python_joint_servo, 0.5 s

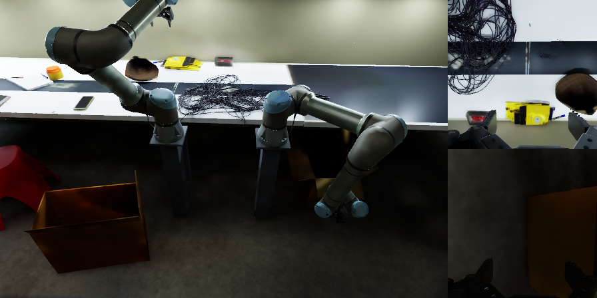R joints -46 -4 103 -161 -66 -52, -75 -669 172, 60 0 -80, 80 0 60, 87. L joints 73 -128 112 -105 -83 -14, 372 322 1044, 50 -1 -87, 0 100 -1, 87. Camera -1049 -74 1419, 77 4 -64, 5 -100 0
right.servo_j([-0.810, -0.073, 1.792, -2.804, -1.147, -0.903])
right.gripper.move(0.087)
left.servo_j([1.281, -2.227, 1.961, -1.826, -1.444, -0.242])
left.gripper.move(0.087)

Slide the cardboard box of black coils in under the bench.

right.servo_j([-0.792, -0.067, 1.809, -2.822, -1.134, -0.888])
right.gripper.move(0.088)
